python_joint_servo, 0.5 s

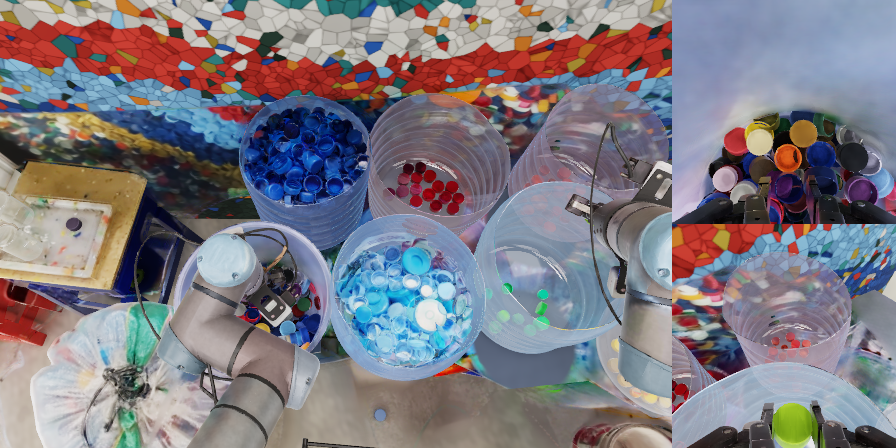R joints 76 -107 118 -132 -106 -156, 481 -440 354, 43 -37 -82, -66 -75 0, 31. L joints 52 -73 106 -128 -85 -220, 550 153 119, 10 2 -99, 6 -100 -1, 32. Camera 299 41 1005, 37 -9 -92, -23 -97 0
right.servo_j([1.321, -1.869, 2.055, -2.313, -1.843, -2.724])
right.gripper.move(0.031)
left.servo_j([0.912, -1.268, 1.844, -2.229, -1.491, -3.844])
left.gripper.move(0.032)

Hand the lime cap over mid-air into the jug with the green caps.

right.gripper.move(0.000)
left.servo_j([0.896, -1.269, 1.847, -2.231, -1.434, -3.391])
left.gripper.move(0.033)
